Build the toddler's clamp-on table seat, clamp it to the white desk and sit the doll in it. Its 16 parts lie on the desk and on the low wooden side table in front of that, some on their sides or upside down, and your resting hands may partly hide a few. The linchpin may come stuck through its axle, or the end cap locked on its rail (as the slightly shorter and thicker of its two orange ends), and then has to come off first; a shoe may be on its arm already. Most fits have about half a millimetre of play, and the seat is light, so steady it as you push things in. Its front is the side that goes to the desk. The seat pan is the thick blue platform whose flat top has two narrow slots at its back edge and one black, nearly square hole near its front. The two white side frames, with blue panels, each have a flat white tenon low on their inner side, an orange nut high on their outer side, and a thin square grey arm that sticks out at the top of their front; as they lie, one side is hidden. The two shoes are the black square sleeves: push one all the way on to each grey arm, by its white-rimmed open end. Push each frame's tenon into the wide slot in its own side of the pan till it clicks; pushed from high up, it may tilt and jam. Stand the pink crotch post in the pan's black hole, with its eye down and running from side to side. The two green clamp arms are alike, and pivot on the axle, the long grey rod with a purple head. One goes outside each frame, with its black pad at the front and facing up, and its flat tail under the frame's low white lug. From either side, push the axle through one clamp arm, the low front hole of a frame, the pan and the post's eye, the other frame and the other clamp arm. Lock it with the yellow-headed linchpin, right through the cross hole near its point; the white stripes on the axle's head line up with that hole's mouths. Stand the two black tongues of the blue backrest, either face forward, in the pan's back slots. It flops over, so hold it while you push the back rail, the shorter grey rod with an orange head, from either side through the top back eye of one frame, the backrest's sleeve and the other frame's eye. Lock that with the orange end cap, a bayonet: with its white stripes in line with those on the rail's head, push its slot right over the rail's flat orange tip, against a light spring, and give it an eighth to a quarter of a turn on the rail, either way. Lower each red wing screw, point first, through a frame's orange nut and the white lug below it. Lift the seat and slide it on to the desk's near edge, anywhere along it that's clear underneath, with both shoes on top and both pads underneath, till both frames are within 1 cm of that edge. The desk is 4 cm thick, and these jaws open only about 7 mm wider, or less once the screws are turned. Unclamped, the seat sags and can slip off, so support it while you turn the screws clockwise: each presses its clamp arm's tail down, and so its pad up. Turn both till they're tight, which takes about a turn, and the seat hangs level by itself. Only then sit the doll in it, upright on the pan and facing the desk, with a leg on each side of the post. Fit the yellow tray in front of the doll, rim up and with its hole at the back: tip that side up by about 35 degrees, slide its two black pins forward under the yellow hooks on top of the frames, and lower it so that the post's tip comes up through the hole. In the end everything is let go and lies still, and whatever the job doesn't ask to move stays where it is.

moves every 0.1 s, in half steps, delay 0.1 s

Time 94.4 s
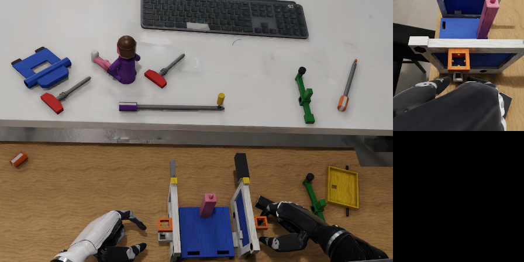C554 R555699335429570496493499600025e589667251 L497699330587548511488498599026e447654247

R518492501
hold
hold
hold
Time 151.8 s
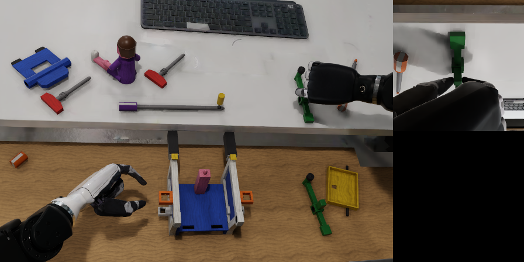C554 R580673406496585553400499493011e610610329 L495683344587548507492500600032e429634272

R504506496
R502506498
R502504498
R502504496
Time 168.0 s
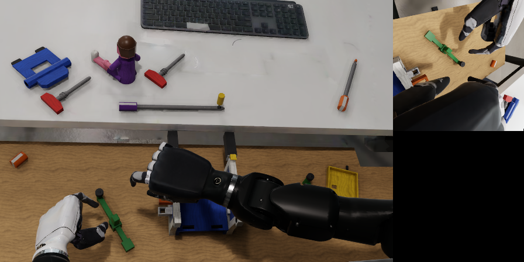C554 R494675342445583509418444515027e596641312 L477691336559570541446496584033e424629271

Re499514488 L500514498
L500516496496496498500e505502510
L500516496496496498500e505502512
L502512498
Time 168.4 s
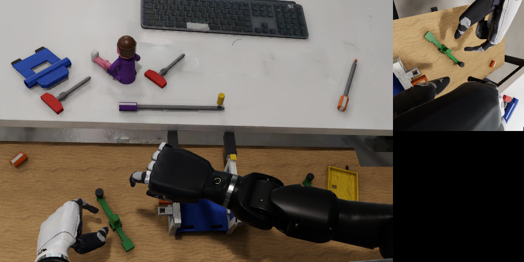C554 R494675342445583509419444515027e596642311 L477694334559570540444500583033e425630271

L500504504
hold
hold
hold
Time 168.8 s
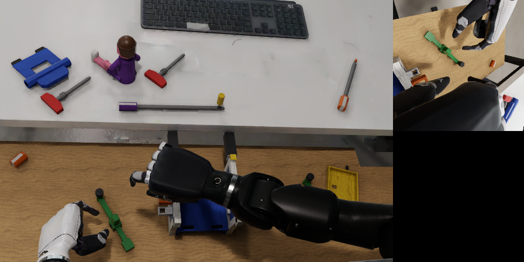C554 R494675342445583509419444515027e596643311 L477696334559570540444500583033e426631272

hold
L509508511
L519518517
L525520518
L519516511
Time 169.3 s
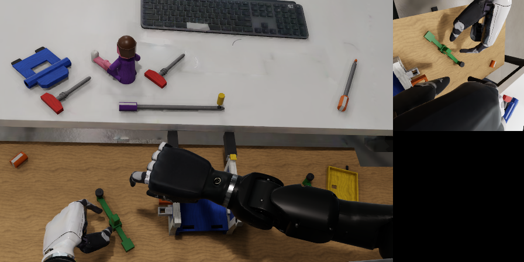C554 R494675342445583509419444515027e596643311 L479697336559570541443500582033e428633273

L513514509
L512514507
L512514505
L512512503
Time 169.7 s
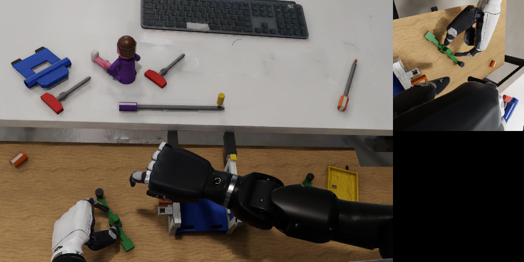C554 R494675342445583509419444515027e596643311 L482700338559569541443500582033e431635275

L510512505
L508510505500502498480e507502515
L508506507500500498480e505500514
L504502504500500502476
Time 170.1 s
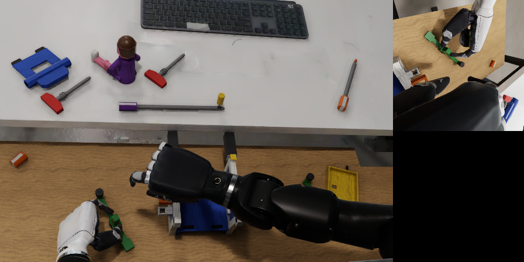C554 R494675342445583509418444515027e596643311 L483702339560569541444500583023e432637276

L502500504500500502485
L500500500500500500492
L500500500500500500492
L498502500498500500492
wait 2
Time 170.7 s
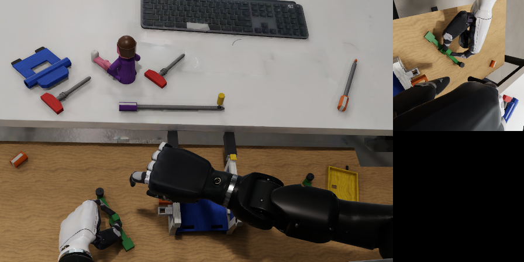C554 R494675342445583509418444515027e596643311 L484702340560569541443500582013e433637277

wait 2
L500482500
L498462500
L496452502
L494450506
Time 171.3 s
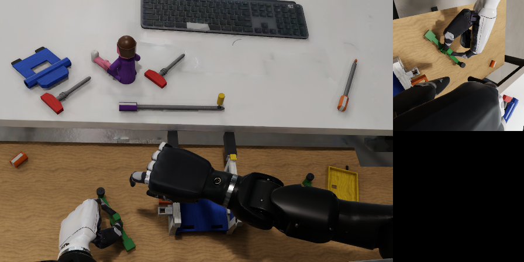C554 R494675342445583509418444515027e596643311 L484699339560569539444502583013e431635278

L496468504
L496486504
L496498502
hold
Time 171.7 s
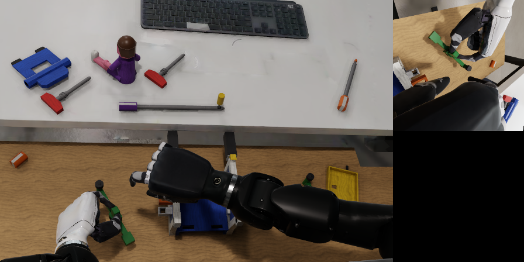C554 R494675342445583509418444515027e596643311 L484694339560569540444501583013e429632278

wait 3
R527492514494510506500 L513504515502512502492
R552486528489520511500 L530510526500524500492
R558490530489520511500 L534506531500524498492
R562494531487522511500 L536502535500526498492
R564488533487524513500 L539506537500530498492e518478559
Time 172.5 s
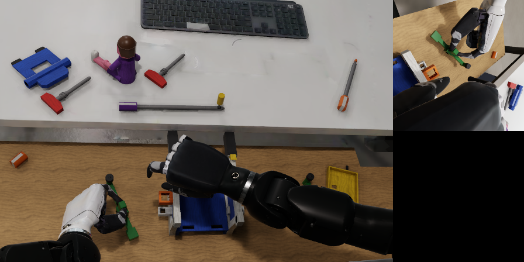C554 R502673346441580510424441527028e602644308 L488695344564570531455502589013e431630283

R554490528489520509500e535522466 L534502533502524498492e518480555
R556490528489520511500e531524462 L534500535502526498492
R554492524487520513500 L536504533500526498492
R553494522489518511500 L532504530500524498492
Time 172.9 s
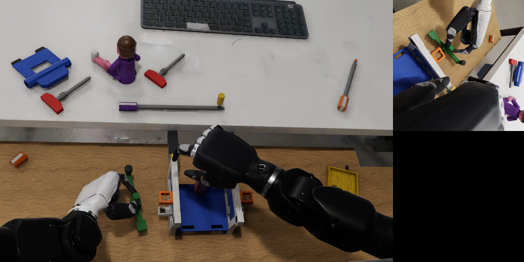C554 R512670352436576513434438541028e608648303 L493697350570569519471503596013e433628292

R533496514494512506500 L525500518502516498492
R527496512494510506500 L519502515502512500492
R527492512494510506500e508514476 L519506511498514498492e516494525
R529494514496510506500e506516474 L521502512500514498492e516494525
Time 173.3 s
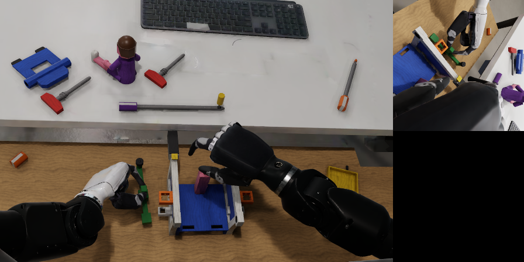C554 R519669355434574514440437550028e612649300 L497698354572569512481502598013e436627296

R523498510496508506500 L519500511500512500492
R516498505496506504500 L517502509500510498492
R514494507498506504500 L516502507500508498492
R514496507496506504500 L514502503498508500492
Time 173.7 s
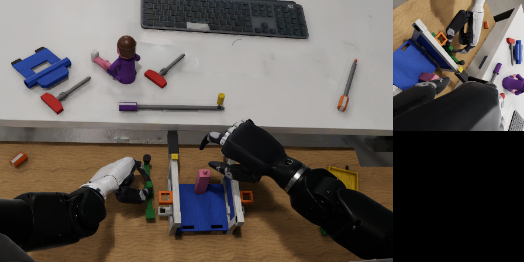C554 R523668357433572516445436554028e613651296 L499698356573568508487502599013e439626300

R516498507496506504500e499510484 L516502503498510500492
R516498507496506504500e497512482 L516500505500510498492
R510500503 L512500503500506498492
L508502499
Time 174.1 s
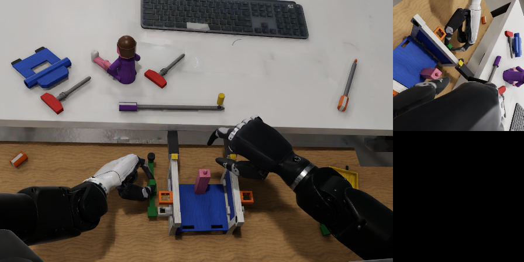C554 R526668359432571517448437558028e613652294 L500698358573568505490503600013e440626301

L506502494
L506502494
L506502494
L506500494
L504500496
hold
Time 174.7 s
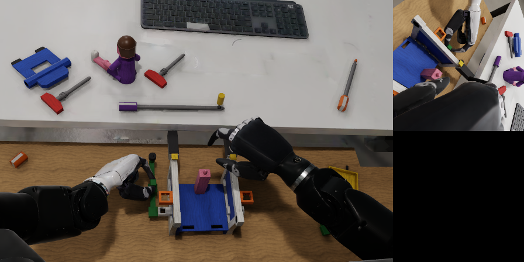C554 R526668359432571517449437558028e613652294 L501699358573568504491503600013e441626301

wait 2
L508506499
L514510501500500502492
L516512499
L516512499
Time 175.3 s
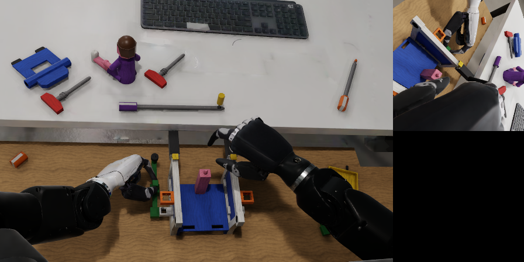C554 R526668359432571517449437558028e613652294 L503699358573568504492503600012e442627302

L508510501
L504510502
L506508504500496502492
L506508504
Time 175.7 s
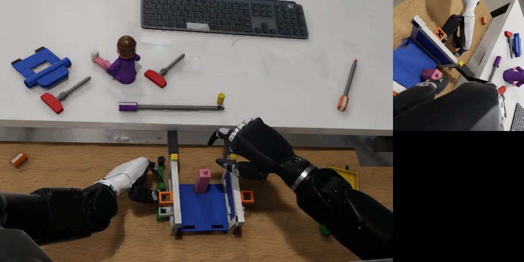C554 R526668359432571517449437558028e613652294 L506701357573568503493504600012e444629303

L504508502
L500508502
L498506502
L496506502
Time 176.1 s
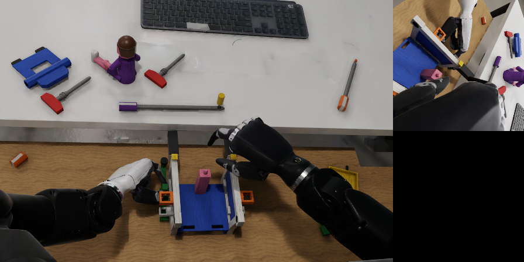C554 R526668359432571517449437558028e613652294 L507702357573568503493503600012e445630303

L496504502
L496504502
L496504502
L496504502
L496504500
L496504500
L496504500
L496502500
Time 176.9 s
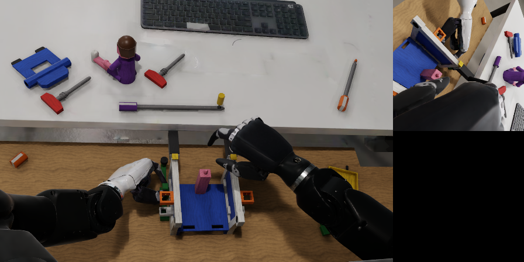C554 R526668359432571517449437558028e613652294 L507702358573568504492503600012e445630303

L496502500
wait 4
L498502500500500500514
L500502500500500500510
L500502500500500500506
hold
hold
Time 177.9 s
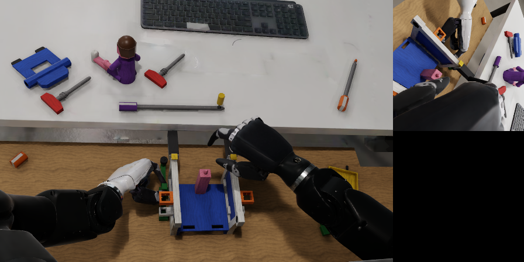C554 R526668359432571517449437558028e613652294 L507702358573568504491503600014e445630303

hold
L498496500500502500512
L496492500500502500512
L490482501502500498507
L484474503
L468460504
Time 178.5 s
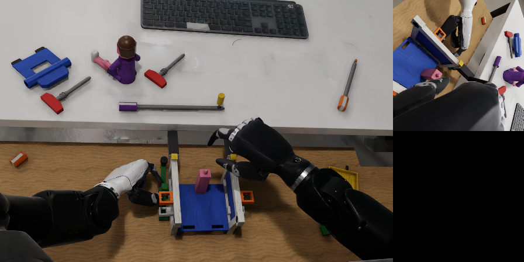C554 R526668359432571517449437558028e613652294 L504702357572569504491504600021e443629302

L458446505
L469460506
L489478507
L508488503
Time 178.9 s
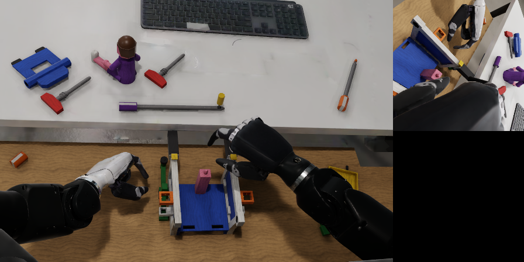C554 R526668359432571517449437558028e613652294 L497697357571570505490503599021e438624301

L512488501
L510490501
L510490503
L508492503
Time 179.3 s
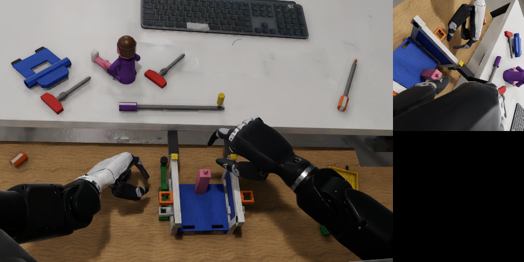C554 R526668359432571517449437558028e613652294 L497696357572569505490503599021e438623301

L506494502
L502496502
hold
hold
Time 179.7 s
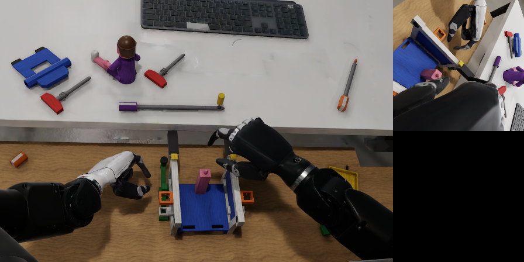C554 R526668359432571517449437558028e613652295 L498696357572569504491503600021e437622301

hold
R506476529490502493505 L491472515499500510511
R512454557479506486505 L484444533499500518511
R513438575481506485500 L476426548503500520507
R513440575483506487500 L474428552503500520500
R508458553489504491500e473474542 L481450539501500516500
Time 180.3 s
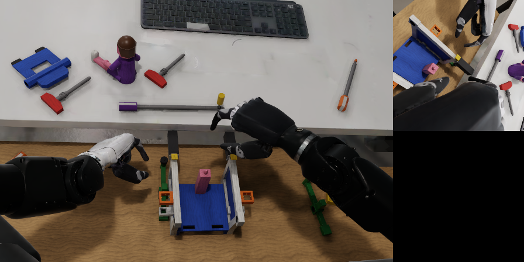C554 R527662366438578505445452568029e612646303 L496686362565576503491504600029e436614305

R510470553487506489500e467476536 L481452541503500518500
R508482555479506488500 L479448545500500522500e513428539
R503482546485504491500 L483458537501500516500e517434537
R506478553489504489500 L482452551505502520500
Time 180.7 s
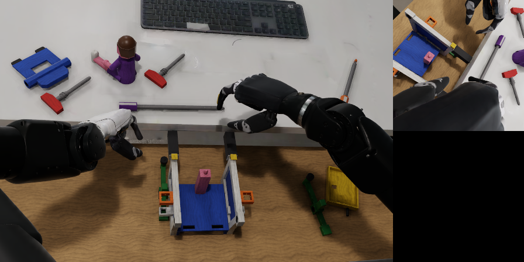C554 R530659376445584497444466575029e607640311 L492678369556583502490504599029e437603310

R508490555481504487500 L476456558504502524500
R509490547485504489500e463464535 L481466547503500520500
R505492548487504491500e457462533 L480470549503500520500e536450535
R503504548483504491500 L481480545500500522500e543450537
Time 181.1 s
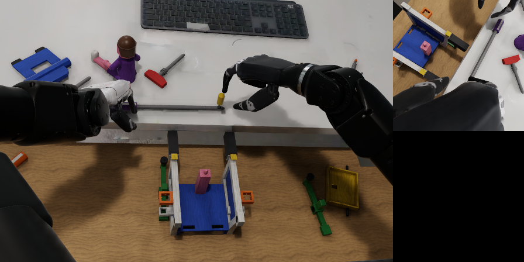C554 R533659385452587488444480580029e601632319 L488671378544590503490502599029e441594316

R507506545483504489500 L483480545502502522500
R503500538489504491500 L491482541503502516500
R500502530490502493500 L488494529501500514500
R500506524492502493500 L488500521501500512500e535478521
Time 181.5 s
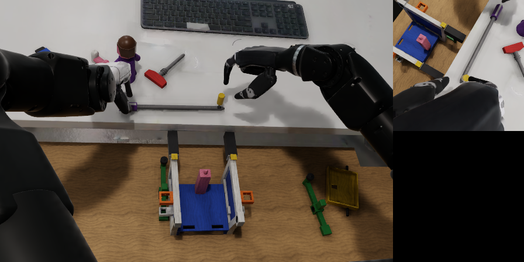C554 R535661392457588480445492583029e594624325 L486667385534594502490501600029e448587321

R501502520494502496500 L489502515501502510500e537474521
R499500518496502498500 L494494522503504508500
R499500518496502498500 L496492522504500506500
R499500518496502498500 L495498518502500506500
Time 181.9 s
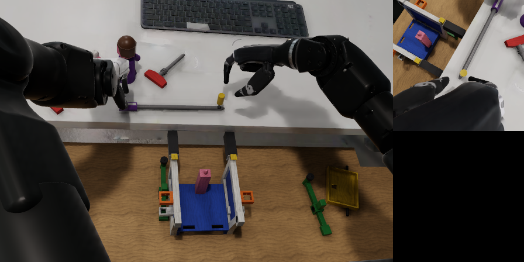C554 R535664395460588475446499584029e589619328 L484668388528596502491500600029e453584324

R499500518496502496500 L493502512499500508500e531484514
R497496514 L493502510500500506500e531482514
R495492510 L499494510504502504500
R496492506 L499494508
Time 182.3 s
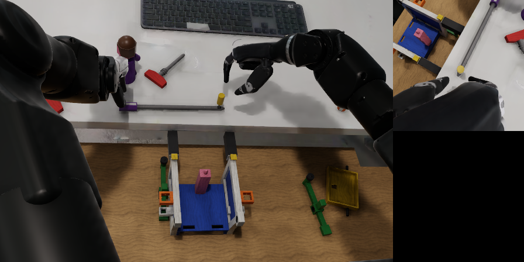C554 R536665397462588473447503584029e584614329 L483669389525597501491502600029e457582326

R500496504 L498498504
R500498504 L496500504
R502498504 L498500504
R500496504
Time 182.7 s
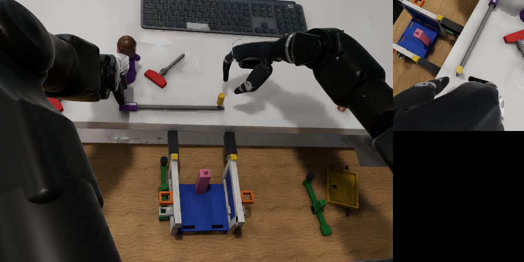C554 R535664397462589473447502585029e584613330 L483668390525597502491501600029e457582327

hold
hold
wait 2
R494516496 L502516500
R491530491 L506530500
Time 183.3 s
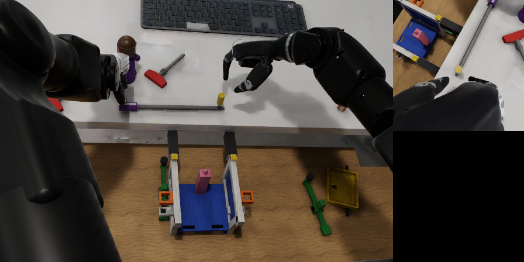C554 R535664398461589474447502585029e583613330 L483668391525597503491500600030e457583327

R489536487 L506538496
R491534487 L508534495
R495530490 L508526497
R495524492 L508520499e516510507
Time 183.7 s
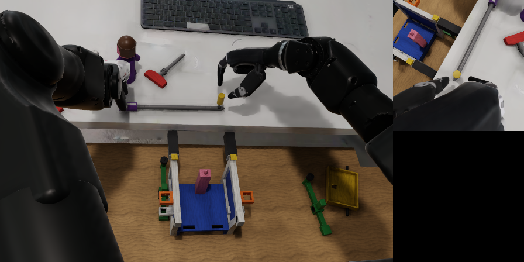C554 R533668397461588475447501585029e581615329 L484674391524597503490500600030e459587328

R495522492 L508518499e516508505
R497520492 L506514498
R497520492 L506514500
R498516494 L506510498
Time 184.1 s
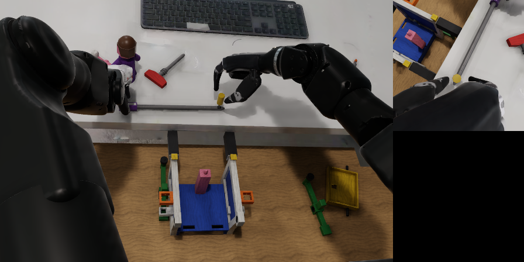C554 R532671396461588475447501585029e580616328 L485676391524597503491500600030e461589328

R498512496500498498482 L506508498500500500487
R498510498500498498482 L504508500500500500487
R500506498500500498478 L502506500498500500475
R498500500500500498486 L502504498498500500480
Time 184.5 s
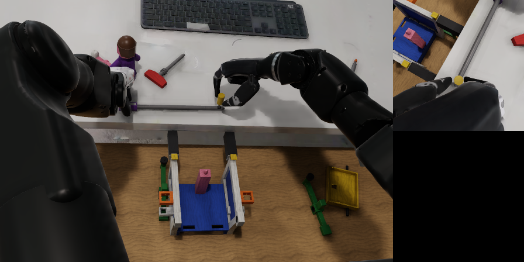C554 R531674395461588474447501585015e579616328 L486678391524597503491499600020e462590329

R500502500500498498493e498496502 L502502498500500500488
R502502498500500498493 L502502496498502500488
R500500500500500500493 L500502496498500500488
Re498498500
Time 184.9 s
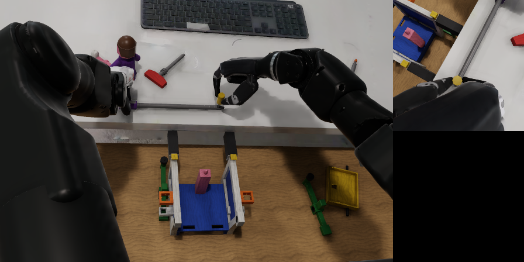C554 R531674395462589475446501584012e578616328 L485678392524597503490499600016e462590329

hold
hold
hold
R500494500
R502488500
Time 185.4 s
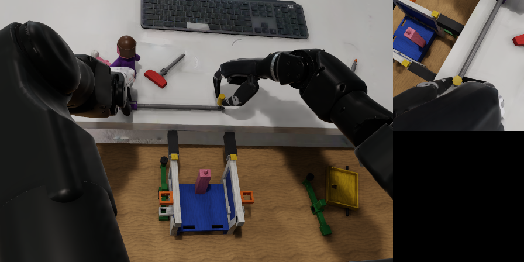C554 R531674395462589474446502584012e578616328 L486678391524597503491499600016e462590329

R502482498
R502478498
R504476498
R506472500
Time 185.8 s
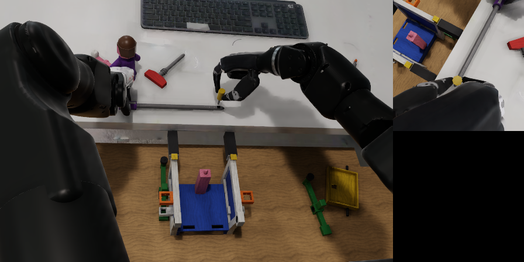C554 R531670395462589474446501584012e581616328 L485678391524597503490499600016e462590329

R506482500
R506494500
R504500498
R502502498
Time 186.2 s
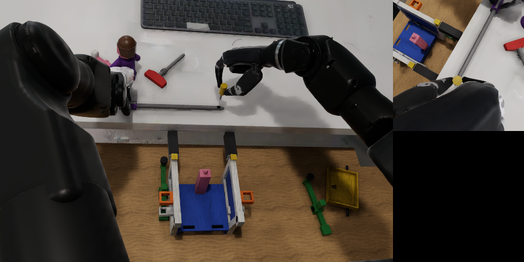C554 R531666395462589475446501584012e583616328 L485678391524597503490499600016e462590329

R504502498
R502502498
hold
hold
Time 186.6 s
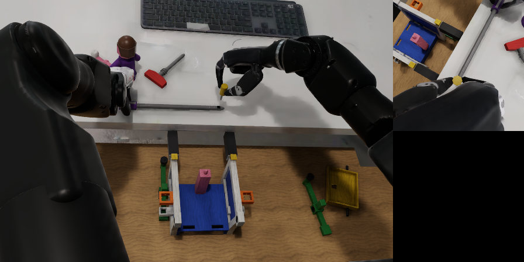C554 R531667395462589474446501584012e584616328 L485678391524597503490499600016e462590329

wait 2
R506494498511494493493
R514488499523486486493
R518490497531482482493
R522494498531484482493
